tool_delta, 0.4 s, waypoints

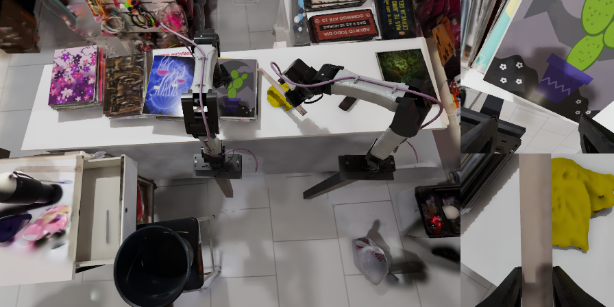R 193 904 486, -22 94 27, 78 0 63, 22. L -94 870 509, 7 100 -7, 87 -3 49, 61. Camera 1048, -5 96 27, 100 5 0

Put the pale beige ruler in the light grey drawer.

R497499502500499499489 L488561493496503492501
